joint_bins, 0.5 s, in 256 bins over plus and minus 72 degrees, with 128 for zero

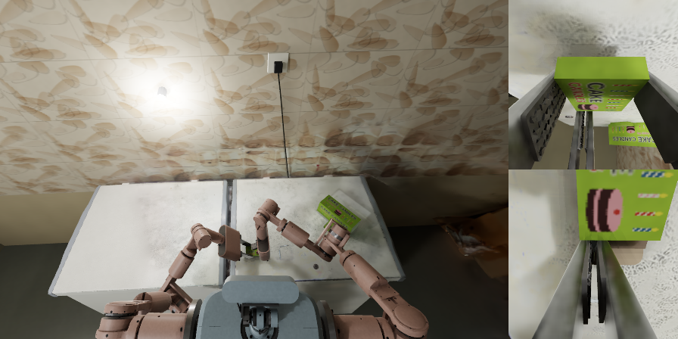R joints -29 108 33 -54 38 106 -38, 402 -30 33, 1 -8 -100, 100 8 0, 3. L joints -107 -97 126 -106 -34 92 -143, 411 48 33, 5 -66 -75, 100 8 0, 51. Camera -118 5 1244, 66 1 -75, 1 -100 -1

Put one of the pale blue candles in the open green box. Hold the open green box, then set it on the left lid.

128 128 128 130 128 128 127 56 128 128 128 128 128 128 128 149
